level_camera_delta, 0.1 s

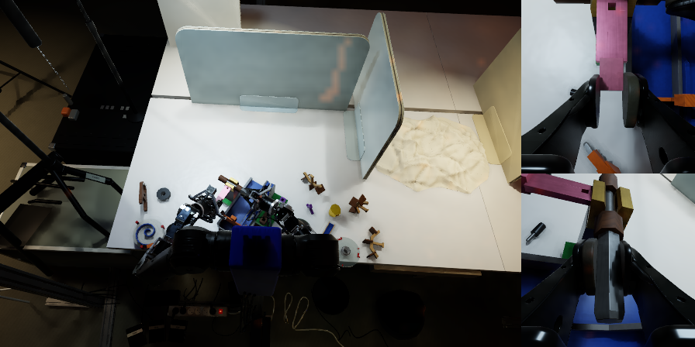R -51 1156 547, -78 25 57, 52 -26 82, 18. L -162 1141 496, 35 75 57, 85 0 -53, 20. Camera 1278, 1 88 48, 100 -1 0

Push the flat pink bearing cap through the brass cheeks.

R500500500500500500485 L501499502500500500486
